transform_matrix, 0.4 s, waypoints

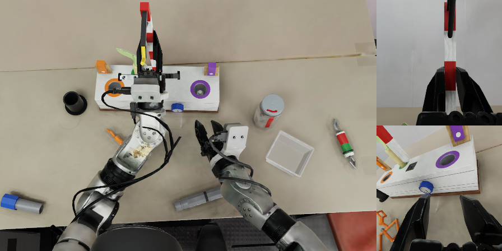R 341 -91 75, 88 36 -31, 18 -86 -47, 38. L 434 22 305, 87 0 50, 1 -100 0, 14. Camera 79 -54 924, 29 0 -96, 1 -100 0
right matrix: 0.440 0.179 0.880 0.341 -0.361 -0.862 0.356 -0.091 0.822 -0.474 -0.315 0.075; gripper: 0.038
left matrix: -0.499 0.006 0.867 0.434 -0.004 -1.000 0.005 0.022 0.867 -0.001 0.499 0.305; gripper: 0.014

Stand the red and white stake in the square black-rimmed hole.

right matrix: 0.440 0.180 0.880 0.341 -0.361 -0.862 0.357 -0.091 0.822 -0.475 -0.314 0.075; gripper: 0.039
left matrix: -0.499 0.004 0.867 0.436 0.000 -1.000 0.005 0.027 0.867 0.002 0.499 0.294; gripper: 0.000
